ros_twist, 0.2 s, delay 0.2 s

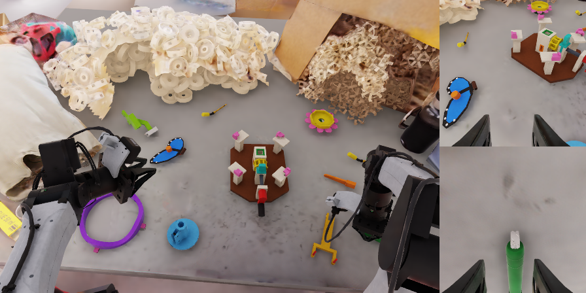R 284 -348 28, -12 -23 -97, 90 -43 -1, 37. L 296 207 191, 70 -57 -42, -63 -77 0, 34. Camera -66 -12 752, 62 8 -78, 13 -99 0

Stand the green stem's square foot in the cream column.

right_twist: {linear: {x: -0.001, y: -0.002, z: -0.007}, angular: {x: 0.00, y: 0.00, z: 0.00}}
right_gripper: {position: 0.038}
left_twist: {linear: {x: 0.002, y: 0.001, z: 0.003}, angular: {x: 0.01, y: -0.01, z: 0.00}}
left_gripper: {position: 0.034}
